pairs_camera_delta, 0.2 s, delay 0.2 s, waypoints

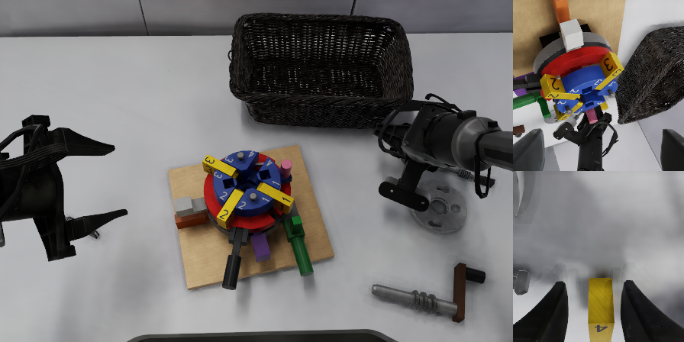R 260 -32 799, 22 5 98, -90 -37 22, 31. L -167 13 543, 58 -5 81, -23 -97 10, 65. Camera 698, 1 -50 -87

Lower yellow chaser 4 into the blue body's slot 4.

R: position x=+3 y=-7 z=+9 rotation rx=+1.1 ry=-0.1 rz=+0.2 grip=-1 | L: position x=+0 y=+0 z=+0 rotation rx=-0.2 ry=-0.1 rz=-0.3 grip=+1
